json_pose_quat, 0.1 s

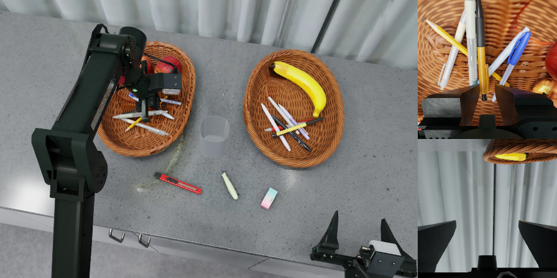R 245 -257 174, 100 -5 -6, 5 100 0, 84. L 519 203 45, 11 -26 -96, 97 22 5, 23. Camera 93 10 775, 42 5 -90, 14 -99 1
{"right": {"position": [0.245, -0.257, 0.174], "rotation": [0.686, 0.016, 0.727, -0.016], "gripper": 0.084}, "left": {"position": [0.519, 0.203, 0.045], "rotation": [0.125, 0.620, 0.771, -0.070], "gripper": 0.023}}

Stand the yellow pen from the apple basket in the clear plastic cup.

{"left": {"position": [0.519, 0.203, 0.046], "gripper": 0.019}}
